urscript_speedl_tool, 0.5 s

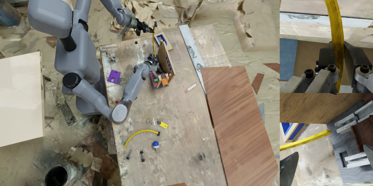R 123 986 585, 34 64 69, 1 73 -69, 80. L 119 862 772, 78 60 15, -24 7 97, 13. Camera 1088, 1 96 26, 100 -1 0

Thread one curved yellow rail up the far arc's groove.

speedl(in_tool([0.000, 0.000, 0.000, 0.00, 0.00, 0.00]), a=5) # right
rq_move(24) # right
speedl(in_tool([0.012, 0.001, 0.011, 0.06, -0.01, -0.04]), a=5) # left
rq_move(255) # left
